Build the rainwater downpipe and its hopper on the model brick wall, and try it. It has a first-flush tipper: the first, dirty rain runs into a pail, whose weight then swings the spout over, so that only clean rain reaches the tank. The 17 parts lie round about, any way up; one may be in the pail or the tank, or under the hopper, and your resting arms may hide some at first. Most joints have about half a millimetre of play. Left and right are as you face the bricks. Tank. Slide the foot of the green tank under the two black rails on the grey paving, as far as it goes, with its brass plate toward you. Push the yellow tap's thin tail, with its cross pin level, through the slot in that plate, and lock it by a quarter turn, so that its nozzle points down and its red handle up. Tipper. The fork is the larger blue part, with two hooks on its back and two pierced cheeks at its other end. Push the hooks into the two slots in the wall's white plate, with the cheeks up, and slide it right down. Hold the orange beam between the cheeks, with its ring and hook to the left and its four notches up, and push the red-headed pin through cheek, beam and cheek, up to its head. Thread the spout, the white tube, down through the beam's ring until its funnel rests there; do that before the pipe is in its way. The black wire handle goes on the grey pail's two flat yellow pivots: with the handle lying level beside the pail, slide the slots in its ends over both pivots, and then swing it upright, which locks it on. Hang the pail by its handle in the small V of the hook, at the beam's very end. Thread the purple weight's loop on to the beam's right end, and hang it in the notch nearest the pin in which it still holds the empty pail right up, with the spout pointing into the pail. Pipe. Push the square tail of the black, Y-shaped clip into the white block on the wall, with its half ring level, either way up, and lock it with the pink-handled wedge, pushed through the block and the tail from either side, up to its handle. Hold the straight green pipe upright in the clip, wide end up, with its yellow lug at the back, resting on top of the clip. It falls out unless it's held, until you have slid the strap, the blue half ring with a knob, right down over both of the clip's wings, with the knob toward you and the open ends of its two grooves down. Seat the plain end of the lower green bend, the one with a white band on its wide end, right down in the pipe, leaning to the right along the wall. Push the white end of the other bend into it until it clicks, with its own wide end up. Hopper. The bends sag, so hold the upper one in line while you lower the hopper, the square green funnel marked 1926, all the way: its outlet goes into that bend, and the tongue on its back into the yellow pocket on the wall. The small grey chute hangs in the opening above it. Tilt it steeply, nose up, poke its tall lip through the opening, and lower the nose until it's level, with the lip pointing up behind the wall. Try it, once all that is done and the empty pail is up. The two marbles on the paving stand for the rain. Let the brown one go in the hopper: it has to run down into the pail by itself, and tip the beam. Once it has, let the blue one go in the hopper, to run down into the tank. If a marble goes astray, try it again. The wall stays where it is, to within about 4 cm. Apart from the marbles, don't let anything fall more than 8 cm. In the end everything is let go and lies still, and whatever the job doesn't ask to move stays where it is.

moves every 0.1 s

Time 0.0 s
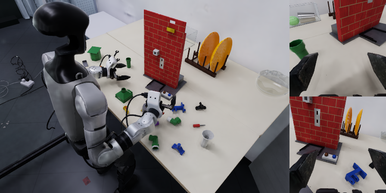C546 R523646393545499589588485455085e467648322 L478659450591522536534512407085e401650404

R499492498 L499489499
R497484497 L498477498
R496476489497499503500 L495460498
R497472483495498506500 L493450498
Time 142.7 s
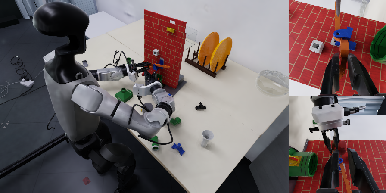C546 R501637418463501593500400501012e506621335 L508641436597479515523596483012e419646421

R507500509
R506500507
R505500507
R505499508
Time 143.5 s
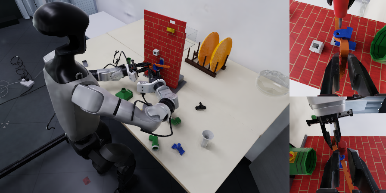C546 R505637422464502593501400502012e507621341 L508641436597479515523596483012e419646421

R499498502
R498498502
R499498502
hold
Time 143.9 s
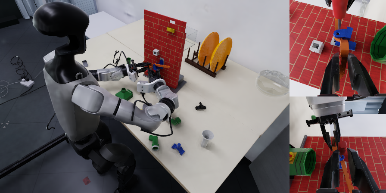C546 R505637423464502593500400502012e507621341 L508641436597479515524596483012e419646421

hold
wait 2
R500500501
R501500502501500501490
R502500503
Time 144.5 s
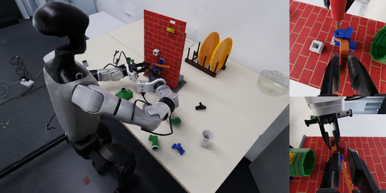C546 R505637423463501593500400501012e507621342 L508641436597479515524596483012e419646421

R502500503
R502500502
hold
hold
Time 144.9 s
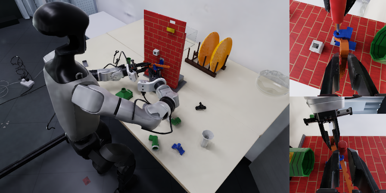C546 R506637424464500593501400501012e507621343 L508641436597479515524596483012e419646421

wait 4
R500499501
R501499502
R502500502
R502501502
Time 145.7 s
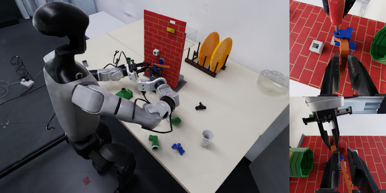C546 R506637425463500593501400501012e508621344 L508641436597479515524596483012e419646421

R502501501
R502500501
R502500501
R501500502
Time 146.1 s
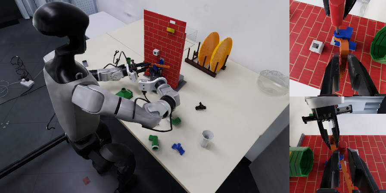C546 R506637425463500593501400501012e508621345 L508641436597479515524596483012e419646421

R502500502
R503500503
R503500503
R503500503
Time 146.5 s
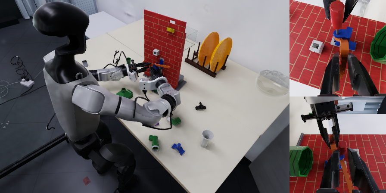C546 R507637426463500593501400501012e508621346 L508641436597479515524596483012e419646421

R502500502
R502500502
R502500502
R502500502
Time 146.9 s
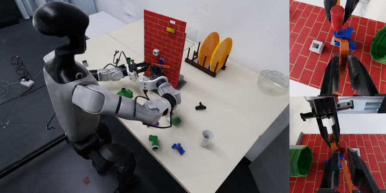C546 R508637427463500593501400501012e508621347 L508641436597479515524596483012e419646421

R502500502
R502500502
R502500502
R502500502
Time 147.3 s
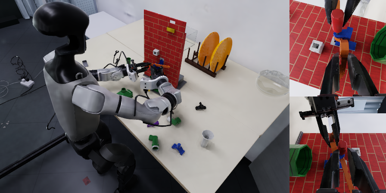C546 R508637428463500593501400501012e508621349 L508641436597479515524596483012e419646421

R502500502
R502500502
R502500502
R502500502
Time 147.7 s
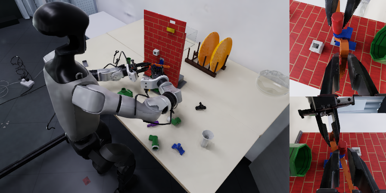C546 R509637429464500593501400501012e507620350 L508641436597479515524596483012e419646421

R502500502
R502500502
R502500502
R502499501
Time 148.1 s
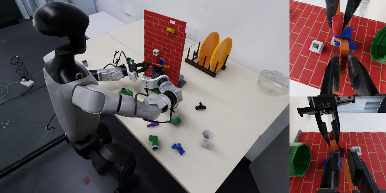C546 R509637429464500593501400501012e507620351 L508641436597479515524596483012e419646421

R502499501
hold
R502500501
R502499502
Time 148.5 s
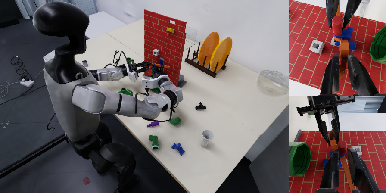C546 R510637430463500593501400501012e507620352 L508641436597479514524596483012e419646421

R502499502
R502500502
R501500501
hold
